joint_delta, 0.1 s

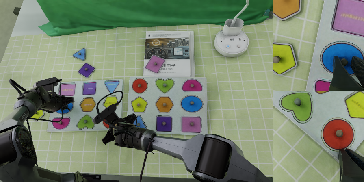R joints 71 128 -93 -23 36 43, 222 180 19, 34 32 -88, 68 -73 0, 4. L joints 23 95 -48 -2 31 10, 299 417 25, 24 7 -97, 24 -97 -1, 25. Camera 1 -5 837, 41 13 -90, 6 -99 -12

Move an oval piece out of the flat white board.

R500505494507513495500 L502510505499485502493
